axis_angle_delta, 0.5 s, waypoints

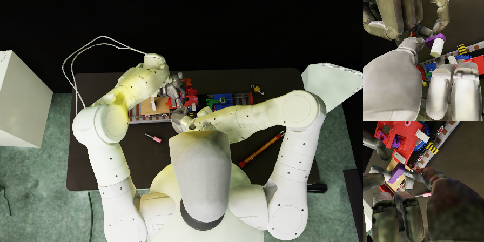R 391 28 215, 65 -14 -75, -21 -98 0, 4, tips -27 -90 192, -24 -99 192, -15 -76 99, 4 -80 92, 22 -87 79. L 430 38 251, -73 -26 -64, 68 -12 -72, 37, tips -36 82 196, -35 128 196, -12 79 97, 5 80 91, 24 86 80. Camera 3 52 1301, 32 -1 -95, -7 -100 -1

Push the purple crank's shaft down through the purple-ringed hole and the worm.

right position: 0.0 0.0 0.0; rotation: 0.04 0.60 -0.80 0.1; gripper: 0.0; thumb: 0.0 0.0 0.0; middle: 0.0 0.0 0.0; ring: 0.0 0.0 0.0
left position: -1.3 0.4 -1.4; rotation: -0.98 0.20 0.10 0.6; gripper: 3.6; thumb: 0.0 -0.1 0.0; index: 0.0 -0.1 0.0; middle: 0.0 0.0 0.0
